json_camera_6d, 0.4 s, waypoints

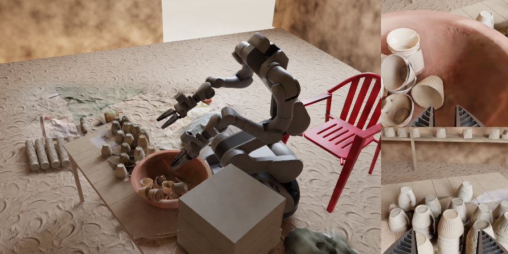R -172 -23 2028, -81 58 -2, -39 -52 76, 73. L -89 208 1835, -69 68 25, -22 -52 83, 24. Camera 1310, 0 -83 -56
{"right": {"position": [-0.172, -0.023, 2.028], "rotation": [-0.432, -0.622, -0.653, -0.393, -0.522, 0.757], "gripper": 0.073}, "left": {"position": [-0.089, 0.208, 1.835], "rotation": [-0.695, -0.513, -0.504, -0.216, -0.519, 0.827], "gripper": 0.024}}

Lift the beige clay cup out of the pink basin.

{"right": {"position": [-0.172, -0.024, 2.029], "rotation": [-0.432, -0.622, -0.653, -0.392, -0.522, 0.757], "gripper": 0.075}, "left": {"position": [-0.146, 0.271, 1.853], "rotation": [-0.685, -0.482, -0.546, -0.257, -0.542, 0.800], "gripper": 0.024}}
